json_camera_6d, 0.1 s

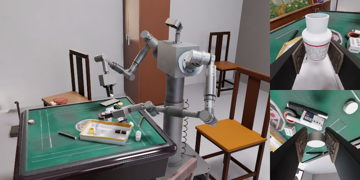R -189 38 2011, 16 99 3, 56 -12 82, 29. L -177 167 1714, -87 26 41, 38 -16 91, 35. Camera 862, 0 -94 -34
{"right": {"position": [-0.189, 0.038, 2.011], "rotation": [-0.816, 0.114, 0.567, 0.555, -0.119, 0.823], "gripper": 0.029}, "left": {"position": [-0.177, 0.167, 1.714], "rotation": [-0.303, -0.952, -0.041, 0.384, -0.161, 0.909], "gripper": 0.035}}

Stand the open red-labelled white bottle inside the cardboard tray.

{"right": {"position": [-0.207, 0.055, 2.062], "rotation": [-0.496, 0.081, 0.865, 0.855, -0.129, 0.502], "gripper": 0.018}, "left": {"position": [-0.189, 0.198, 1.677], "rotation": [-0.347, -0.917, -0.198, 0.291, -0.306, 0.907], "gripper": 0.025}}
